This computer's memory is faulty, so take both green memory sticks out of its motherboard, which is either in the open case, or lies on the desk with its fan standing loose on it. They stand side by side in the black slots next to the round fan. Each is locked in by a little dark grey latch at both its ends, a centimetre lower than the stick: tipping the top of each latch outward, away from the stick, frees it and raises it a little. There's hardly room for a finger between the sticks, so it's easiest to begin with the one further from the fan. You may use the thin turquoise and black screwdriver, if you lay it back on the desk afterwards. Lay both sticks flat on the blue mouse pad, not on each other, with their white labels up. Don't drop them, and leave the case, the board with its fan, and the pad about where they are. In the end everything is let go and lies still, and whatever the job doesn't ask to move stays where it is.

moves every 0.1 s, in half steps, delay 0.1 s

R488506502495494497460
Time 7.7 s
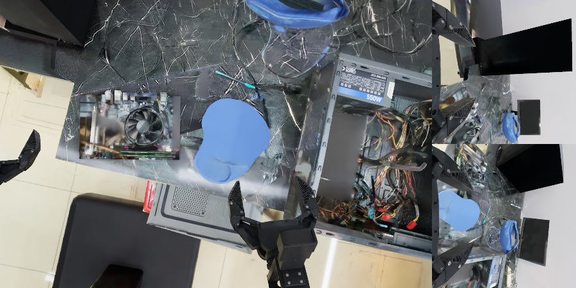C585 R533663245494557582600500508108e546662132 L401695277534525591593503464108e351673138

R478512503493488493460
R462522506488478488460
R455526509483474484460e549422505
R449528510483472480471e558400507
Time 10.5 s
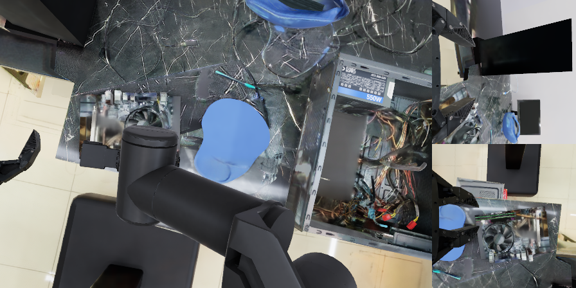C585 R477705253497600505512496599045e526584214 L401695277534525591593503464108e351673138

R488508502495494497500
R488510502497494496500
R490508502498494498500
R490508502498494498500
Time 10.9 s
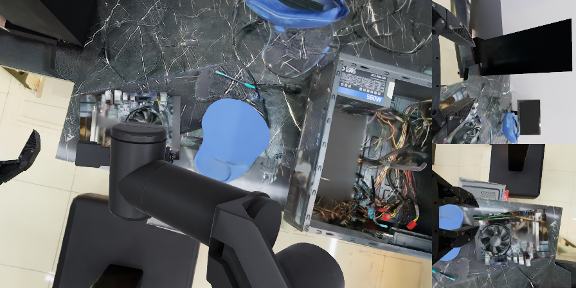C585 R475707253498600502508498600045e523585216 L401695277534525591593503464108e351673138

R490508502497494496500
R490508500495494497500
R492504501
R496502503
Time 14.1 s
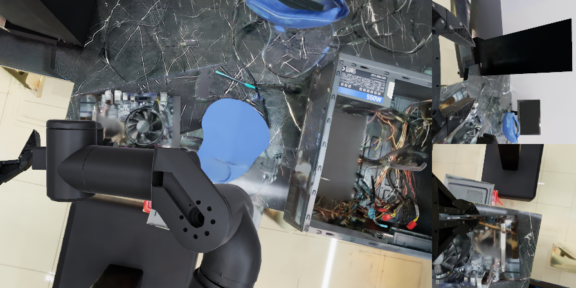C585 R448726252501600501503499600009e506614232 L401695277534525591593503464108e351673138

R491504491
R491502493
R495496493
R499488492e510504498
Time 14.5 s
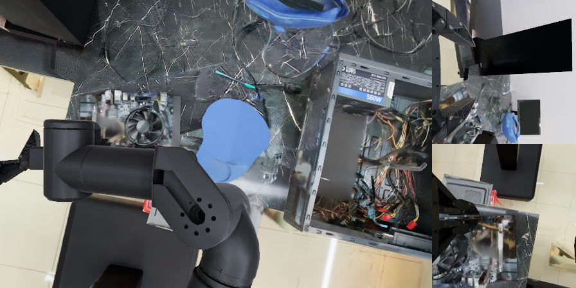C585 R447726251501600500503500600009e506616232 L401695277534525591593503464108e351673138

R504470497e516492496
R504460499
R502472502
R501488504
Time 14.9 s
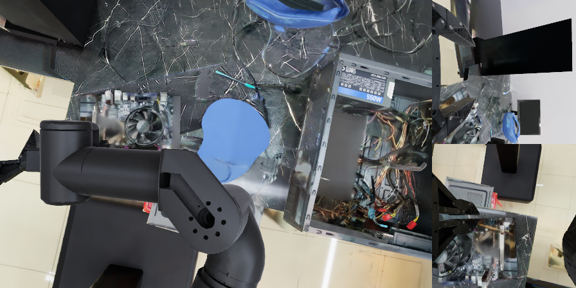C585 R448721250500600499503501600009e508614231 L401695277534525591593503464108e351673138

hold
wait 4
R520498499
R540498498
R561500499
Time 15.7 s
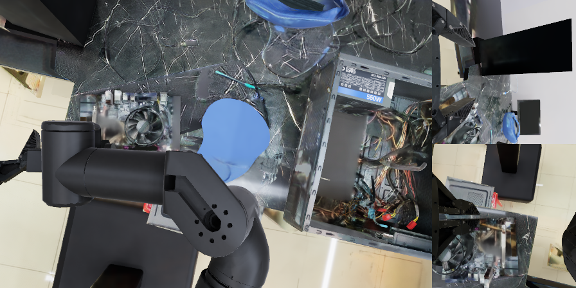C585 R450720250500600500503500600009e510613230 L401695277534525591593503464108e351673138

R570502495
R576502495
R578502494
R576502495
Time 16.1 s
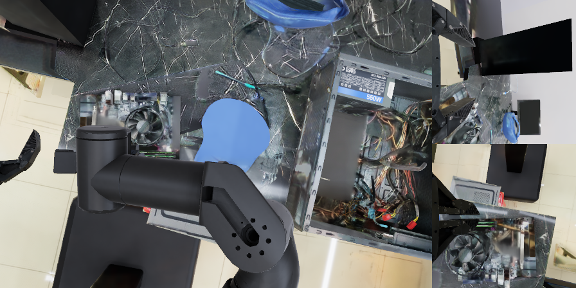C585 R463720250500600500502500600009e522610226 L401695277534525591593503464108e351673138

R576502493
R576502493
R578502492
R574502493
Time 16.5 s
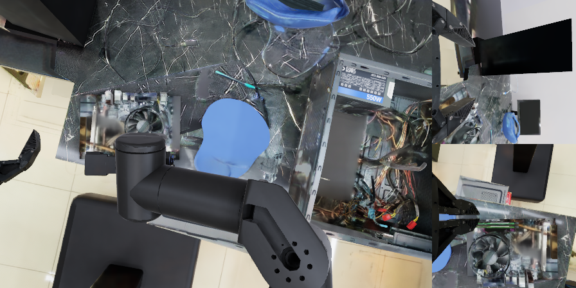C585 R478720249500600500502500600009e533607219 L401695277534525591593503464108e351673138

R570504493
R542516496
R519528495
R499528496
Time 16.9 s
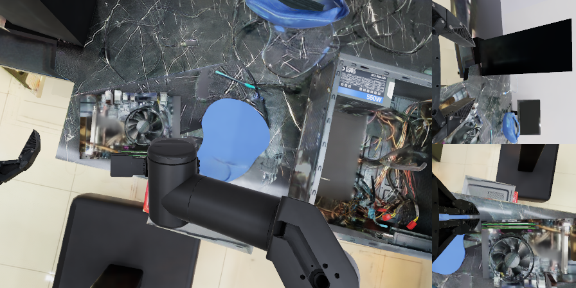C585 R488721248500600500503500600009e540605213 L401695277534525591593503464108e351673138

R495524495
R493520497
R498520498
R502514498
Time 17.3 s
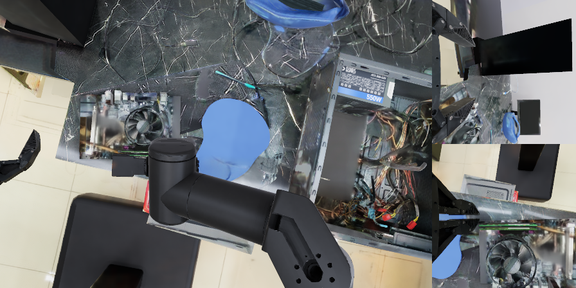C585 R488725248500600500503500600009e539608214 L401695277534525591593503464108e351673138

R506510497
R510510497
R514508496
R517508495
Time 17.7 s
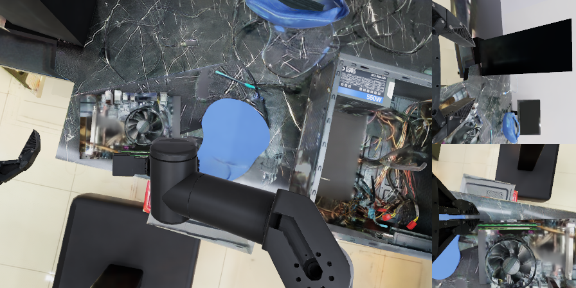C585 R488726248499600500502500600009e539608214 L401695277534525591593503464108e351673138

R521508495
R517508495
R511504494
R505496495
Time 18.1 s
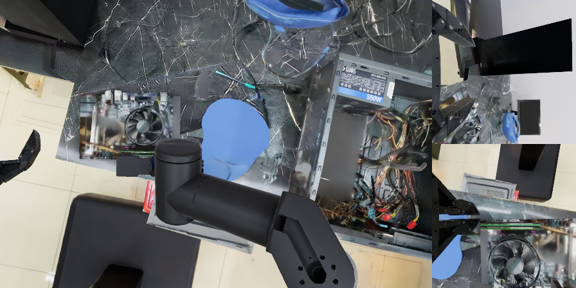C585 R490726249499600501502499600009e540608213 L401695277534525591593503464108e351673138

R501488496
R494472499
R490460502
R495472505
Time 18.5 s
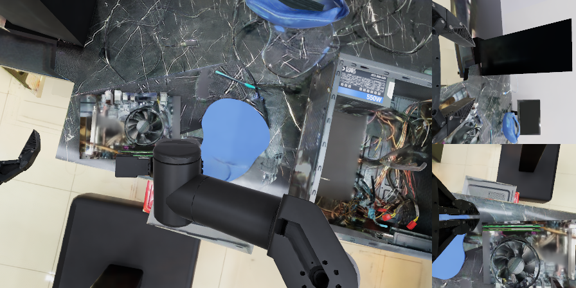C585 R490723247500600499503501600009e540606212 L401695277534525591593503464108e351673138

R499490504
hold
hold
R489502506
R479502511
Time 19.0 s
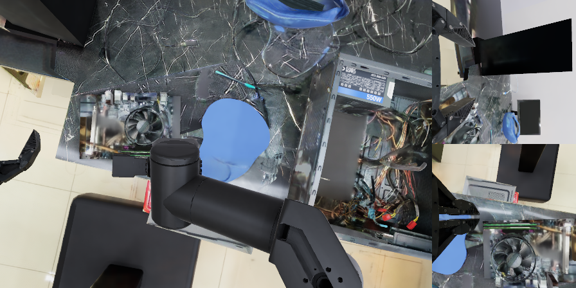C585 R489720248500600500503500600009e540604212 L401695277534525591593503464108e351673138

R475504512
R483504509
R487506506
R489506506
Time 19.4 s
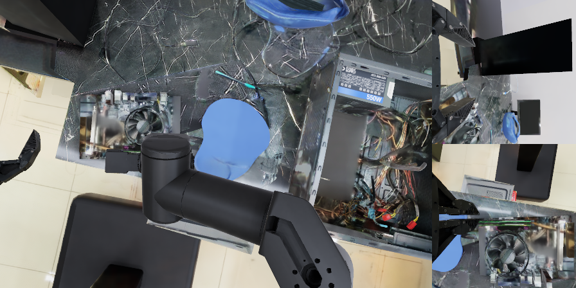C585 R486720250500600500503500600009e537605215 L401695277534525591593503464108e351673138

R488506504
R488506504
R488508504
R488508504
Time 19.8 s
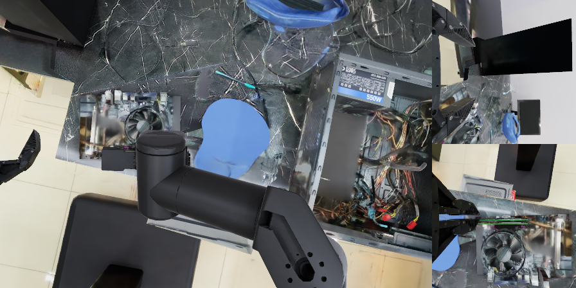C585 R484721251500600500503500600009e536606216 L401695277534525591593503464108e351673138

R490506503
R494504501
hold
hold
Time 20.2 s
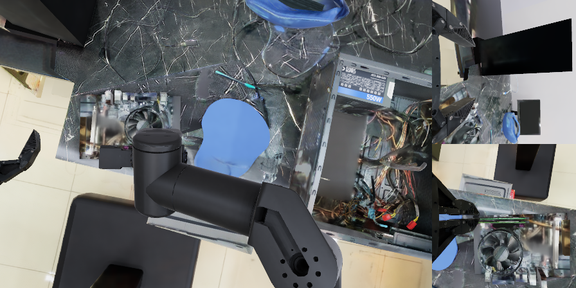C585 R482722252500600500503500600009e535606217 L401695277534525591593503464108e351673138

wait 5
R500504500
R500508500
R500508500
R500510500
R500510500
R502508498
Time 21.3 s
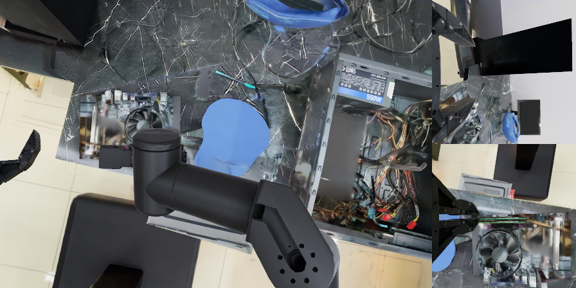C585 R482723252500600500503500600009e534607218 L401695277534525591593503464108e351673138

R502506498
R501506496
R501506496
R501506496
R501506496
R501506496
R501506496
R501506496
R501506496
R501506496
R501506496
R501506496
R502502498500498500490
R502498498500498500490
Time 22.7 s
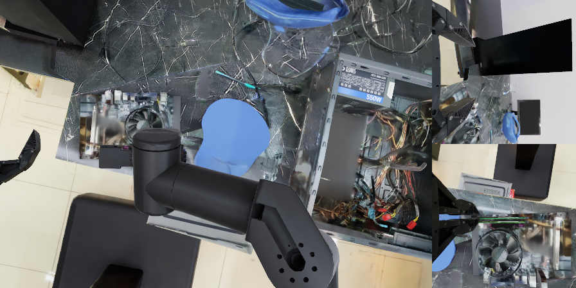C585 R482723253500600500503500600007e534608218 L401695277534525591593503464108e351673138

R503498495498498500495
R502500498
R502498498
R504494497
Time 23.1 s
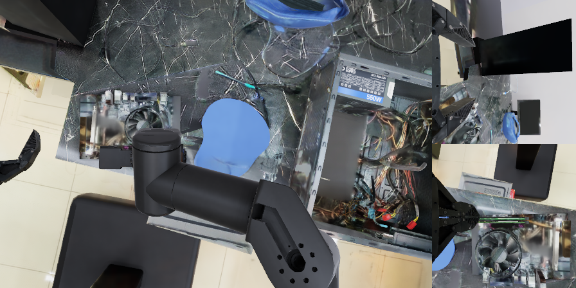C585 R482723252500600500501500600001e534607218 L401695277534525591593503464108e351673138

R504486497
R502480498
R502470498
R502460498
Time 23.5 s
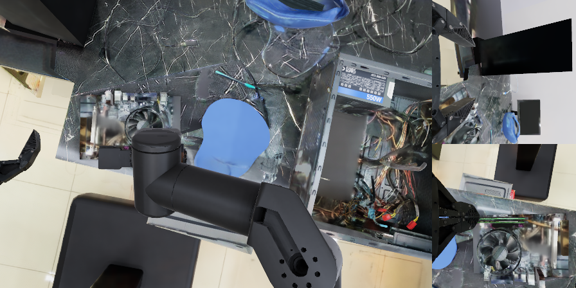C585 R482721252500600500502500600001e534605217 L401695277534525591593503464108e351673138

R501448504
R501442506
R501462506
R501484504
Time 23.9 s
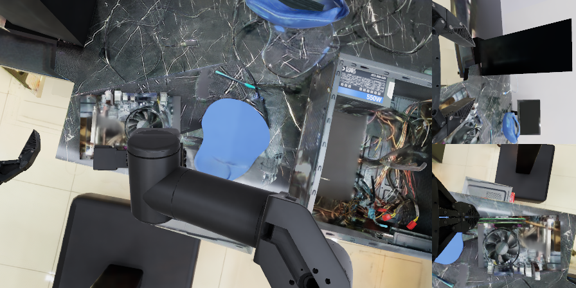C585 R482712252500600499501501600001e535600215 L401695277534525591593503464108e351673138

hold
hold
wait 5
R513492506498494498499
R524484511495486497499
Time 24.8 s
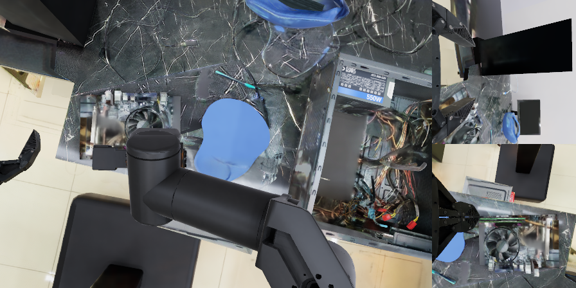C585 R482710252500600499500501600001e536598214 L401695277534525591593503464108e351673138

R543474520493476495499
R554468522491470493499
R567468528491468491499
R569472530491468491499
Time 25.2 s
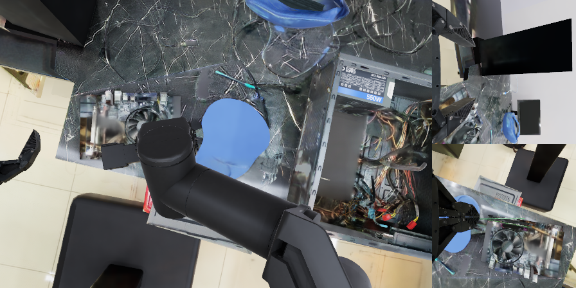C585 R490705255504600494481507598001e537593211 L401695277534525591593503464108e351673138

R550486521493482493499
R548490521493484493499
R557490526491474493499
R553492526495480495499
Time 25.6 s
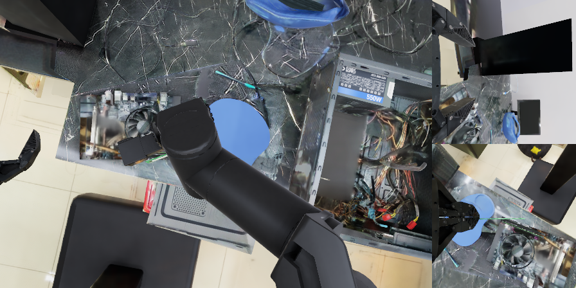C585 R500701260510599489464514592001e537590209 L401695277534525591593503464108e351673138

R554500524495480493499
R563504527491472491499
R550508521493482493499
R543516518491480493499
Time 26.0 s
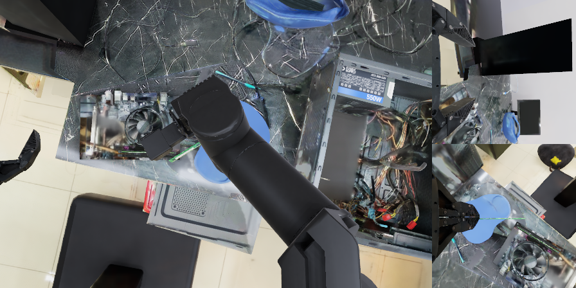C585 R511700266517598487449520584001e537591209 L401695277534525591593503464108e351673138

R547520519489468492499
R554530522489466492499
R549534519487466492499
R545538515486466490499
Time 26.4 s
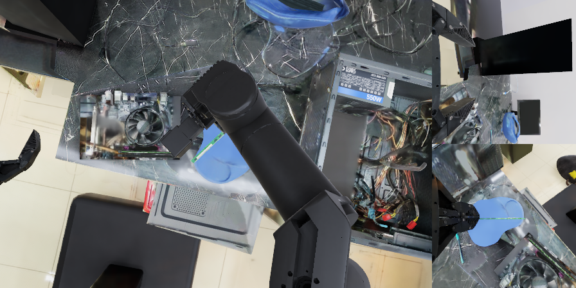C585 R520703270524596485433528569001e535596213 L401695277534525591593503464108e351673138

R541540514486466490499
R536544511486464490499
R534546511486464490499
R526552508489470492499
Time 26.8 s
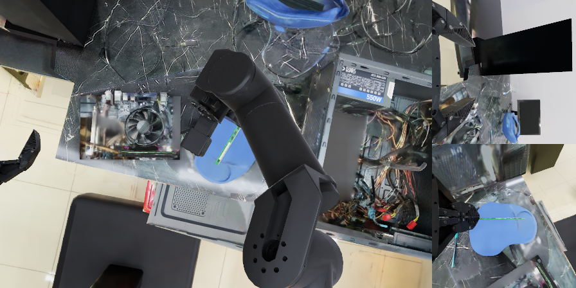C585 R528710274535593485420538547001e530603220 L401695277534525591593503464108e351673138

R521552505491478493499
R516546500491482495499
R510530498495490497499
R504526497
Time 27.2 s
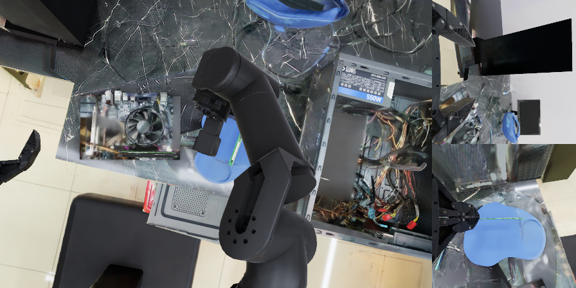C585 R531718276540590486415543532001e524611224 L401695277534525591593503464108e351673138

R504526497
R502526498
R502522498498498498499
R502518498
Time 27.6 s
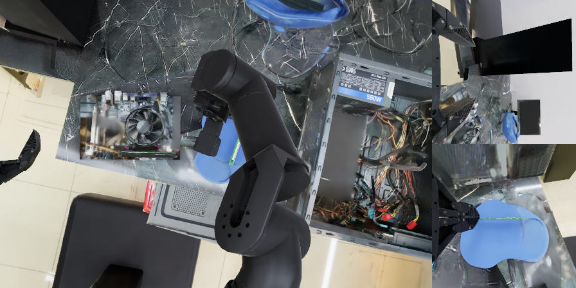C585 R532722276541590486415543531001e523614225 L401695277534525591593503464108e351673138

R503516495e504520499
R503516495e506520499
R497518496
R499514496
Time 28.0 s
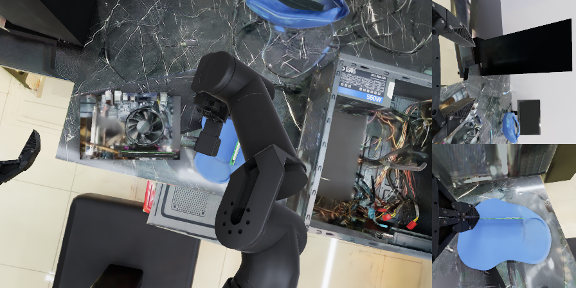C585 R532725276542590486415544530001e523616225 L401695277534525591593503464108e351673138

R500510498
R498508498
R498506498
R498506498
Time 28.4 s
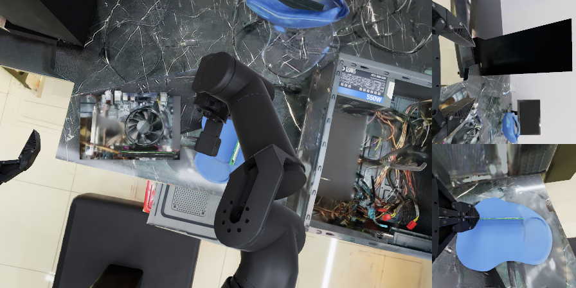C585 R532726276542590486416544531001e523617226 L401695277534525591593503464108e351673138

R498504498
R497504496
R497504496
R498504498
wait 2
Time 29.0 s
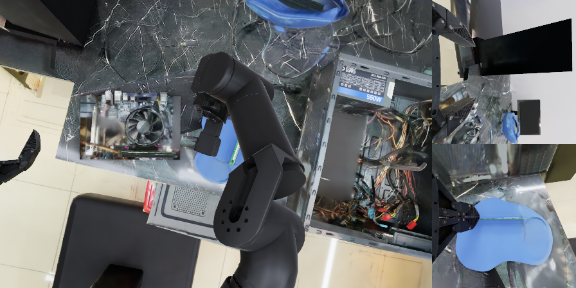C585 R532726276542590486416544530001e523618226 L401695277534525591593503464108e351673138

hold
R498504498498500500514
R498504498498500500509
R492506501500498500507
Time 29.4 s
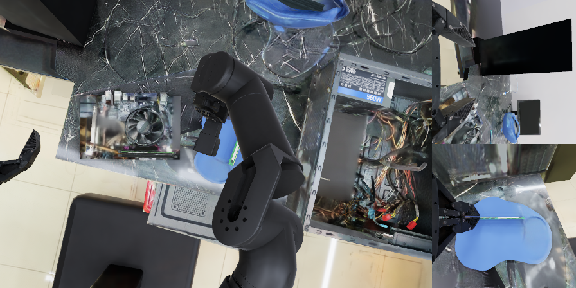C585 R532727275541590485415544530006e522618226 L401695277534525591593503464108e351673138

R491504509
R481504511
R477504512
R483482509
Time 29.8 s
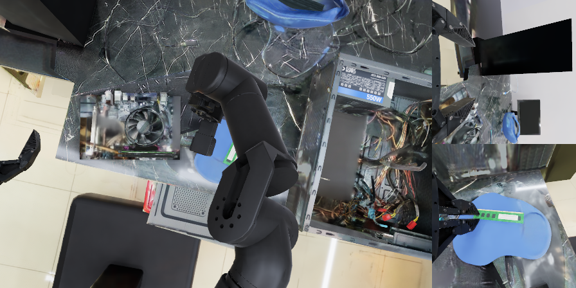C585 R529729276541590486415544529009e521619226 L401695277534525591593503464108e351673138

R491462507
R498432510e521466489
R503412510e526456486
R501440508
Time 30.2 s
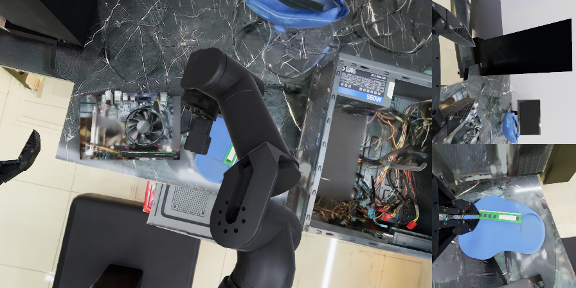C585 R527721276542590485415545529009e522616226 L401695277534525591593503464108e351673138

R502474510
R503494504
R505494503
R503496504
R503496504
R502496502
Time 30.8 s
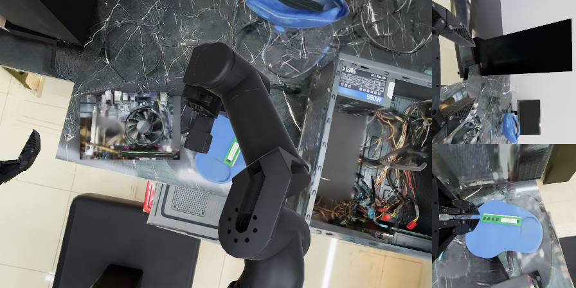C585 R527716277541590486415544529009e524613225 L401695277534525591593503464108e351673138

hold
hold
R491496495502510502500
R482494491507518503500
R473494484509526507500
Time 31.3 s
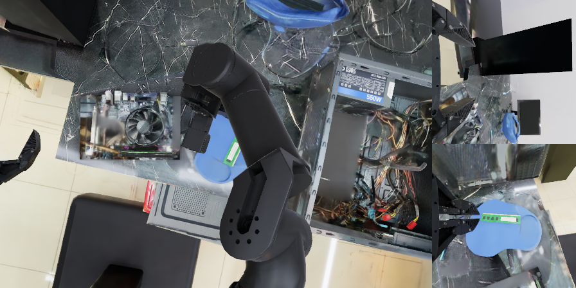C585 R525715277540590485416543534009e525612224 L401695277534525591593503464108e351673138

R466492477511532508500
R464490475511534508500
R462490473511534508500
R460492476513536508500
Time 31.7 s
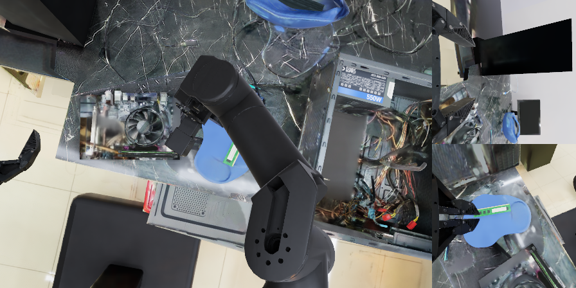C585 R518714272532593484425535556009e531607220 L401695277534525591593503464108e351673138

R460494474513536508500
R460494474511534508500
R458494474511534508500
R458496476511536508500
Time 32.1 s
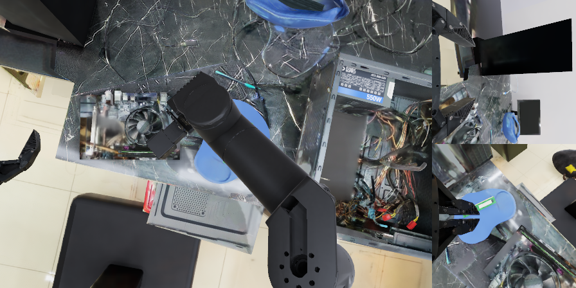C585 R510713267522596485441525577009e537604215 L401695277534525591593503464108e351673138

R458498474512536510500
R458498474512534510500
R458498474511534508500
R456500474511536508500
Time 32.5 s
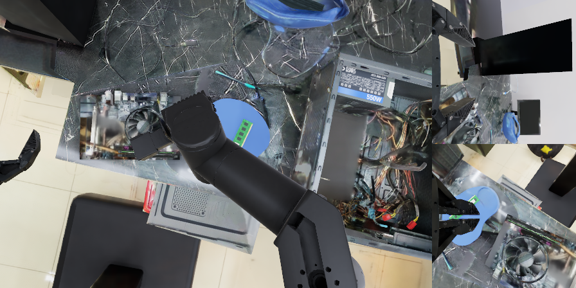C585 R502713263512599489463515592009e540603212 L401695277534525591593503464108e351673138

R456504474511534508500
R471504480507518505500
R475504484505514505500e500504500
R478504485505520505500
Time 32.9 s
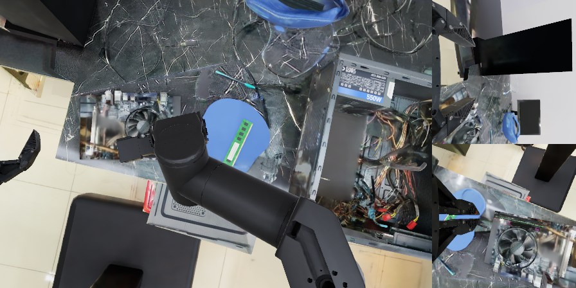C585 R494713259506600494481507598009e541605211 L401695277534525591593503464108e351673138

R478504485505518503500
R480504489505514503500
R489504492503508504500
R491504493503506504500
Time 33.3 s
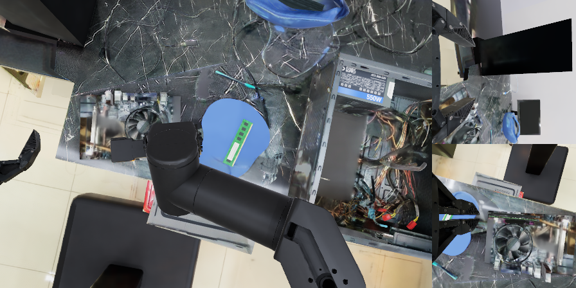C585 R491713257503600497492503600009e541606211 L401695277534525591593503464108e351673138

R493504491502508502500
R490504489500508502500
R489504494500508502500
R491504493502508502500
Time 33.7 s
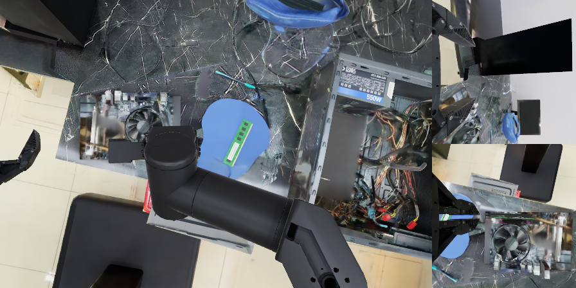C585 R489714256501600499498501600009e542608211 L401695277534525591593503464108e351673138

R489504492502506502500
R493502493
R497502496
hold
